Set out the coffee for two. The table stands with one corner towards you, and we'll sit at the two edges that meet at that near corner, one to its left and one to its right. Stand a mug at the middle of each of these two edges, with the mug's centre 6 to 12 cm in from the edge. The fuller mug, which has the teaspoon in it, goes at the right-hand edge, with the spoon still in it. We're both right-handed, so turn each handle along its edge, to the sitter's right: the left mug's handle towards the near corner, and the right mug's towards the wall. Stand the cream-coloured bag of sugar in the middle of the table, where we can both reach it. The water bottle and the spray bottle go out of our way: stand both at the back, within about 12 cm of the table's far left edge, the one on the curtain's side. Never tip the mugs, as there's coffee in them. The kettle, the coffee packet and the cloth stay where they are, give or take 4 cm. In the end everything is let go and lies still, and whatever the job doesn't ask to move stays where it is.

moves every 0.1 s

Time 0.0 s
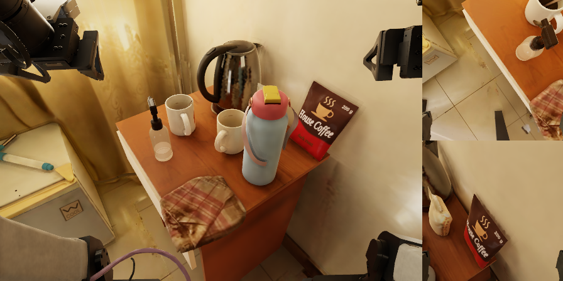C544 R575551349499552585600499502090 L439554346502589547600498500090

L504495502500499500465
L508489505500499500465
L519490513501497500481
L528493519501494501500
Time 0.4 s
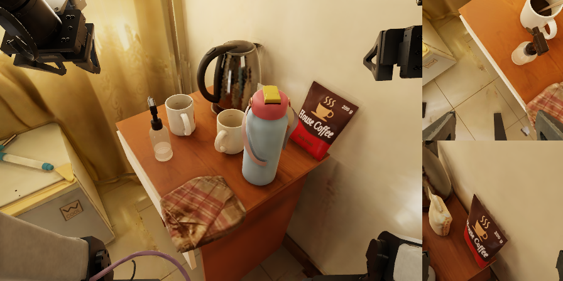C544 R575551349499552585600499502090 L443552348502588547600498499055

L521498513500493500500
L517506516501489501500
L515512518503486501500
L519516519503486502500
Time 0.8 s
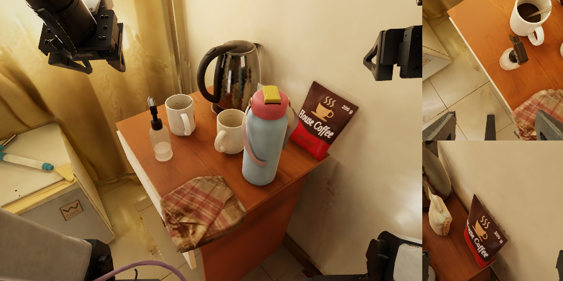C544 R575551349499552585600499502090 L452554352500588547600498503055

L521524518502484501500
L517525518503482502500
L511520515503484502500
L509518513503484501500
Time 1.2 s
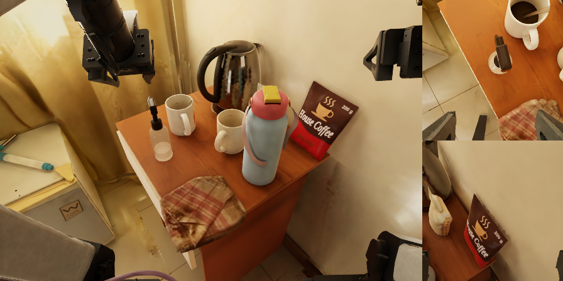C544 R575551349499552585600499502090 L461562356494589546599499514055

L506515512504485501500
L506516510503486501500
L506515508502488502500
L504512507502489502500
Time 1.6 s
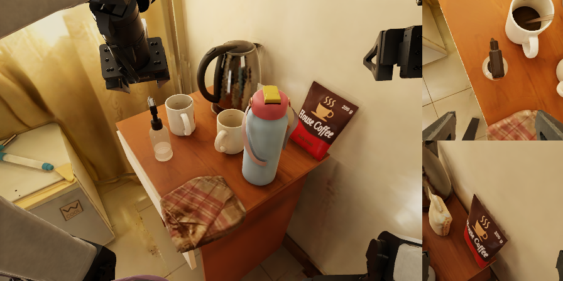C544 R575551349499552585600499502090 L464567358490588547597499524055

L502510506501491502500
L500509504501492502500
L499508503500493502500
L498509503500495502500
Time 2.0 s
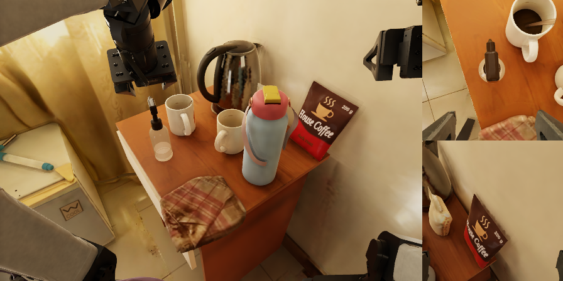C544 R575551349499552585600499502090 L465569359487588547596498529055

L498510503500496502500
L498511504500496503500
L498508503500497503500
L498506503500497503500
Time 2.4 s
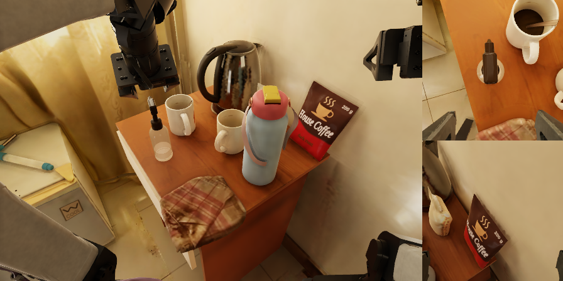C544 R575551349499552585600499502090 L466571360486587547595498532055

L496504501500498502500
L496503500499498502500
L496504500499499503500
L497503499499499503500
L496503499499499503500
L496503499499499503500
L496503500499499503500
L496503500499499503500
L496503500499499503500
L496503499499499503500
L496503499499499503500
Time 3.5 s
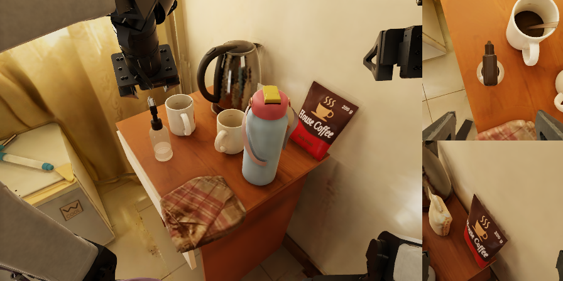C544 R575551349499552585600499502090 L466571360486587547595498532055

L497503499
L497503499
L497503499
L498503499
L498503499
L498503499
L498503499
L498503499
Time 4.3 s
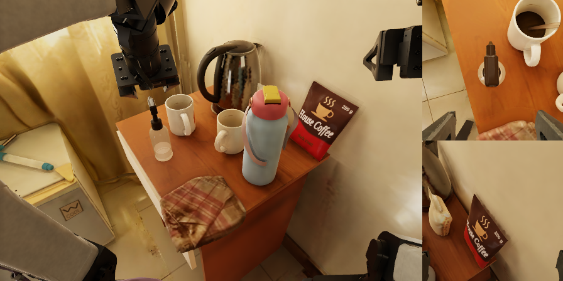C544 R575551349499552585600499502090 L466571360485587547595499532055

L498503499
L498502499
L499502499
hold
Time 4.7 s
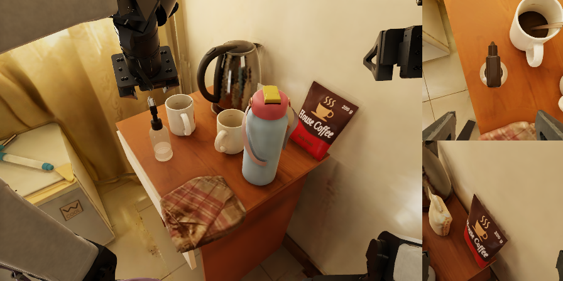C544 R575551349499552585600499502090 L465572360484587546594500533055

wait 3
L498506502
L496513506500499500500
L494522513
L494525518
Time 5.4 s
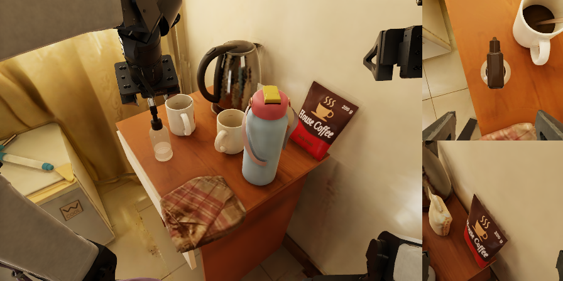C544 R575551349499552585600499502090 L464578361482588544594502534055

L494518518
L496514518503500498500
L498510518504501498500
L498509515503501498500
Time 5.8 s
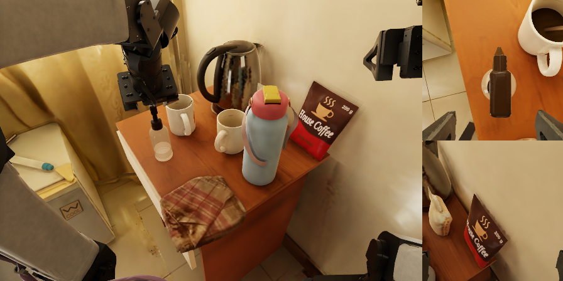C544 R575551349499552585600499502090 L462584365481588544594502535055

L499509513502502498500
L500507512502502498500
L500507511502502498500
L499507510501502498500
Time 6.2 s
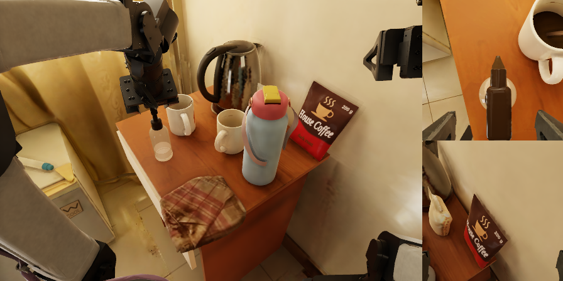C544 R575551349499552585600499502090 L462587367481587545594502535055

L500505508
L500504508
L500505508
L499506507
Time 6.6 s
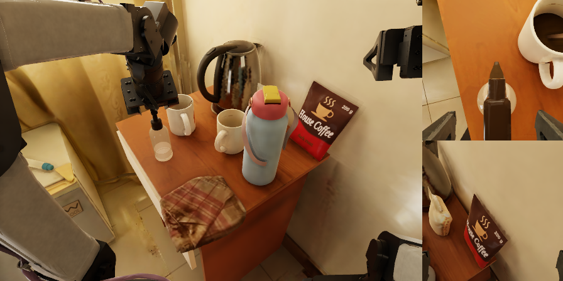C544 R575551349499552585600499502090 L462588369481587545594502535055

L499504506
L500502505
L501499504
L501499503
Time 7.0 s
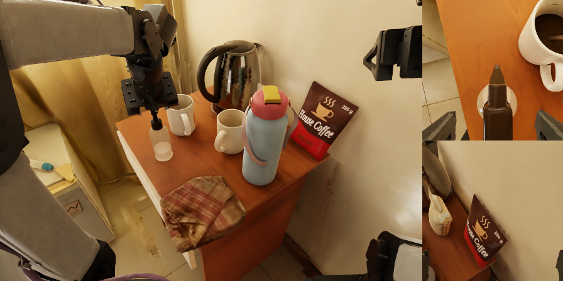C544 R575551349499552585600499502090 L461589369482587545594502535055

L501500503
L501500503
L501500503
L501500503
L501500503
L500500502
hold
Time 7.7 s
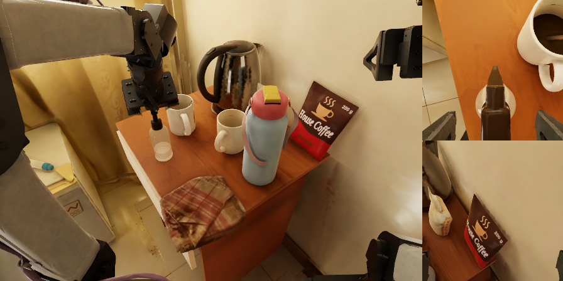C544 R575551349499552585600499502090 L462589370482587545594501534055

hold
hold
hold
hold
hold
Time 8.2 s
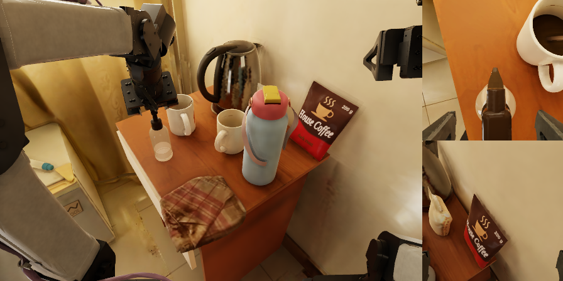C544 R575551349499552585600499502090 L461589370483587546594500534055

hold
hold
hold
hold
L500499500500500500495
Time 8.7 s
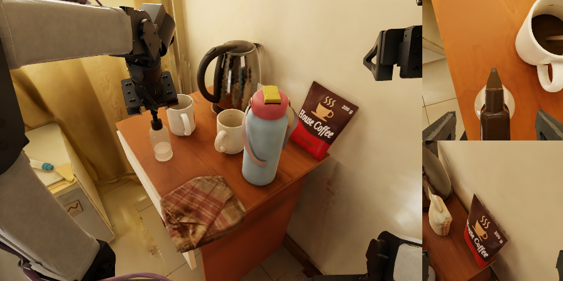C544 R575551349499552585600499502090 L462589370484587546594500534054

L500499500500500500495
L500499500500500500492
L500499500500500500492
L500499500500500500492
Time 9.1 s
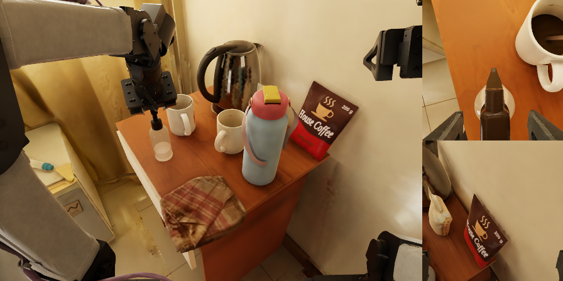C544 R575551349499552585600499502090 L462589370484587546594500534043

L500499500500500500492
L500499500500500500492
L500499500500500500492
L500499500500500500492
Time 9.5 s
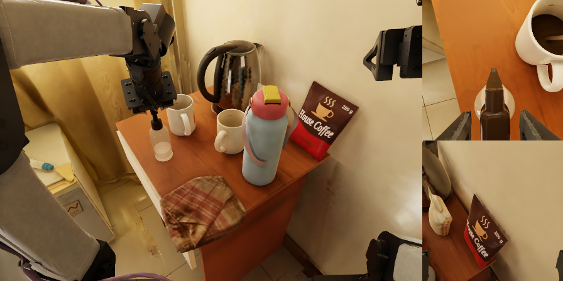C544 R575551349499552585600499502090 L462589370484587546594500534032

L500499500500500500492
L500499500500500500492
L500499500500500500492
L500499500500500500492
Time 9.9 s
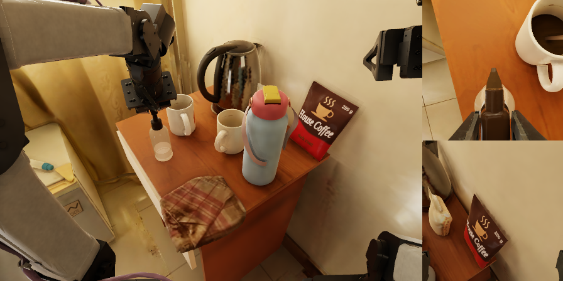C544 R575551349499552585600499502090 L462589370484587546594500534020

L500499500500500500492
L500499500500500500492
L500499500500500500493
L500499500500500500495
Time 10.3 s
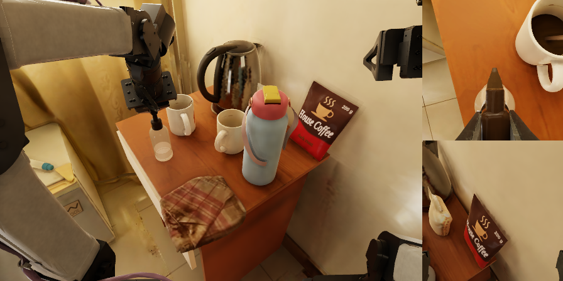C544 R575551349499552585600499502090 L462589370484587546594500533015

L500499500500500500495
L500499500500500500506
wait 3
L500490501501500500500
L500481502
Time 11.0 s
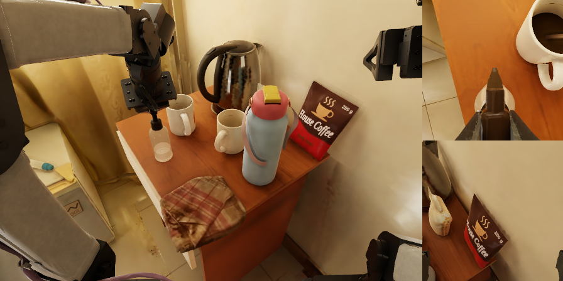C544 R575551349499552585600499502090 L462589370484588545594500533015

L492471513502501500500
L484466523503502500500
L478472531502503501500
L478482533500506501500
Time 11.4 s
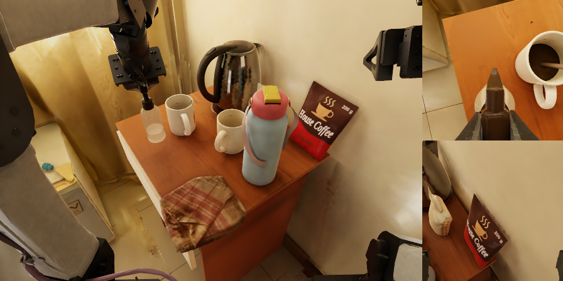C544 R575551349499552585600499502090 L456578378484586548594499534015

L481489533498508501500
L485494537498510501500
L488496540500511500500
L491498543500512500500
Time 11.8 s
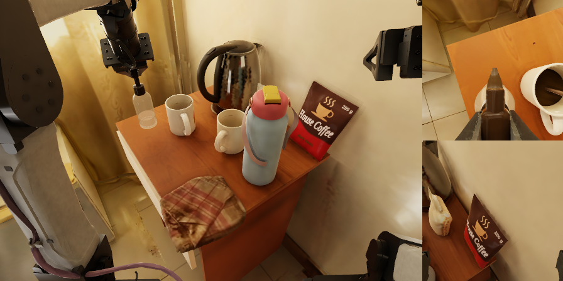C544 R575551349499552585600499502090 L449576390487587547596500527015

L496499529500509500500
L502502531501510500500
L507505533501510500500
L509506541501510500500
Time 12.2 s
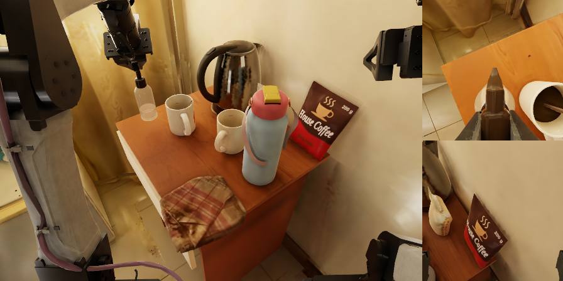C544 R575551349499552585600499502090 L449577400491587548598500519015

L514509543501510500500
L520511539501509500500
L521509530501508499500
L524510523501507499500
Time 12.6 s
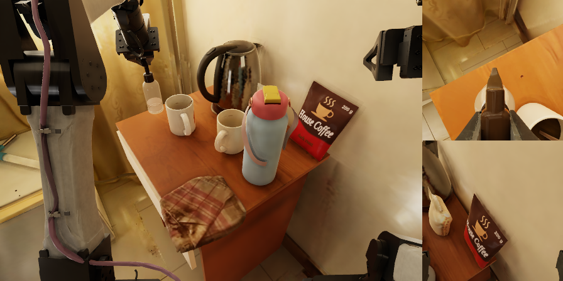C544 R575551349499552585600499502090 L452580412494587548599500512015

L526510517500506499500
L525510515500505500500
L519507512501503500500
L512510507
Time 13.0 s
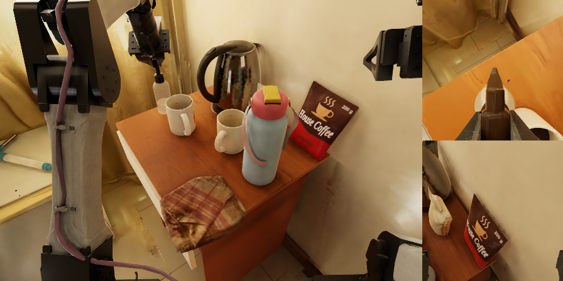C544 R575551349499552585600499502090 L458583415496588548600500508015

L506511504
L504513504
L504511505
L505502507504500499500
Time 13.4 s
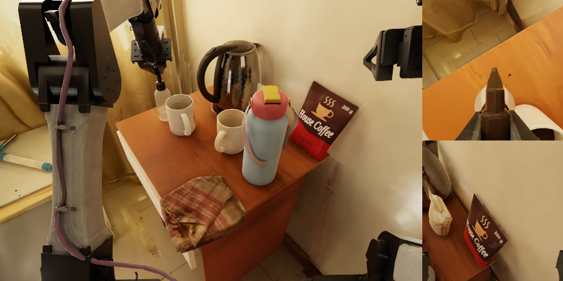C544 R575551349499552585600499502090 L458589414496590544600501508015

L505499509505500499500
L505500508505500499500
L505503507505500499500
L505503506504500499500
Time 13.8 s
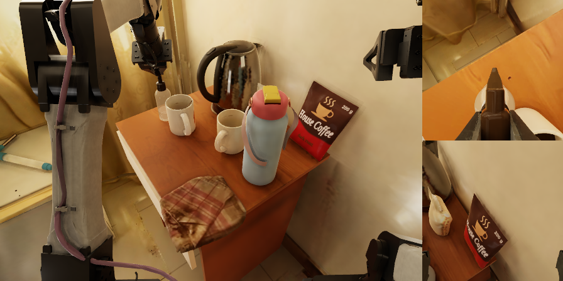C544 R575551349499552585600499502090 L458589415496589546600500508015

L505501505504500499500
L504501505503500499500
L504501504
L504501503
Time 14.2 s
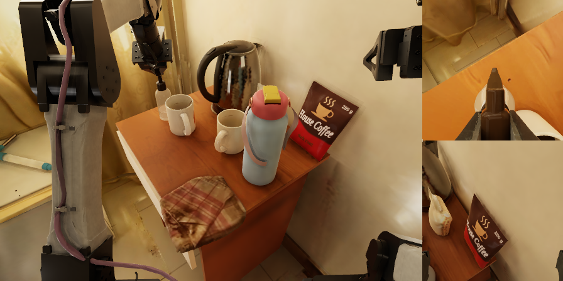C544 R575551349499552585600499502090 L458589415496589546600500508015

L505501503
L505501503
L505501503
L504501503
L504501503
L504501503
L505501503
L505501503
L504501503
L504501502
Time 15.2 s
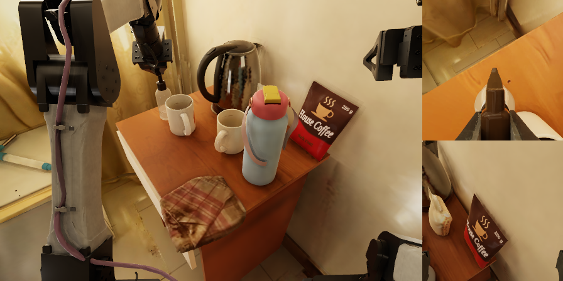C544 R575551349499552585600499502090 L458589415496588547600500508015

L504501502
L504501502
L504501502
L504501502
L504501502
L504501502
L504501502
L504501501
L504501500
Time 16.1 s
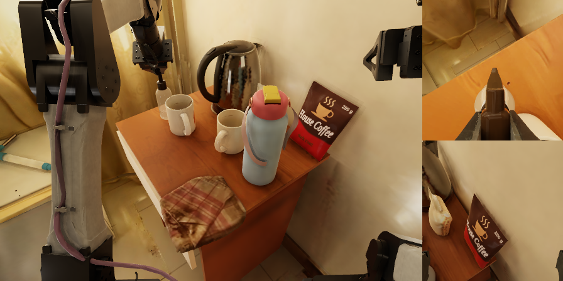C544 R575551349499552585600499502090 L458589416496588548600500507015

L503501500
L503501500
L503501500
L503501499
L502493501502500500540
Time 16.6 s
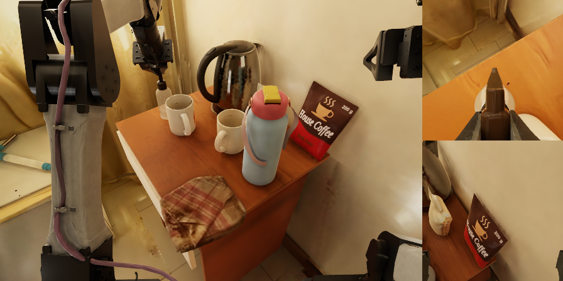C544 R575551349499552585600499502090 L458590416496587548600500507023

L502484503504500500540
L501485503504500500540
L501486502504500500535
L501477499504500500527
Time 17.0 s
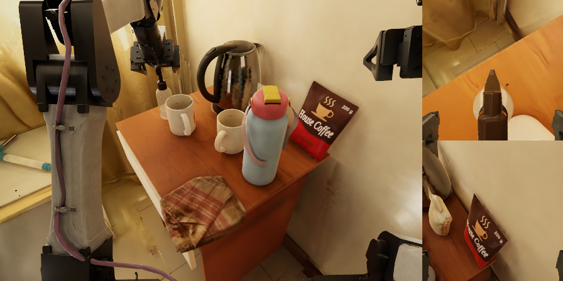C544 R575551349499552585600499502090 L459589416497587549600500507083

L501467496504500500510
L501459490504500500500
L502452486503500500500
L508452476502503500500
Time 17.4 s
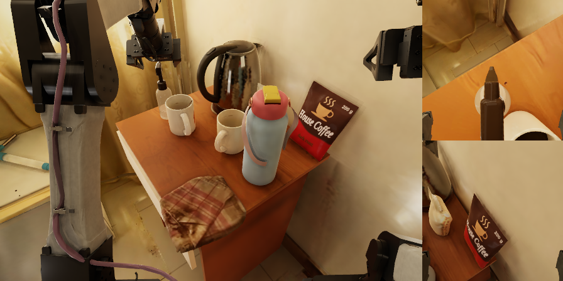C544 R575551349499552585600499502090 L459583415497586551600499507088

L514455468501507500500
L515466467499508500500
L519475464498511500500
L522484463497514501500
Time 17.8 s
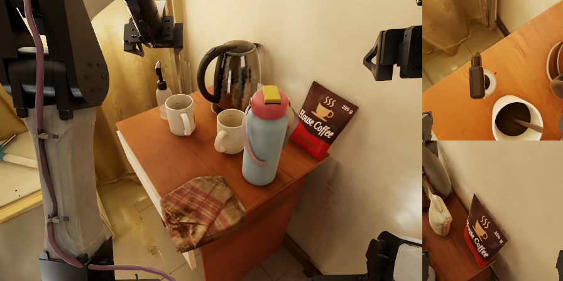C544 R575551349499552585600499502090 L464572407501585553600499500088

L525488458496516501500
L520488468497513501500
L521484470499514501500
L522484468499515501500
